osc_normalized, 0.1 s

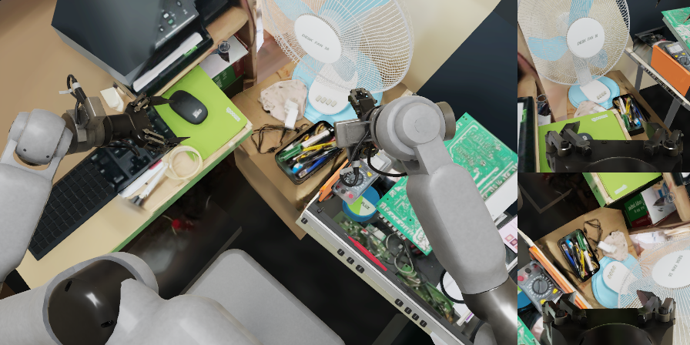R 521 151 213, 22 31 -92, 56 73 38, 88. L 300 438 164, 73 -32 -60, -40 -92 -1, 88. Camera 125 55 1173, 19 17 -97, 66 -75 0

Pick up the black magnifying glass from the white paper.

[0.048, -0.056, -0.006, -0.049, -0.064, 0.028, -1.00, 0.000, 0.000, 0.000, 0.000, 0.000, 0.000, -1.00]
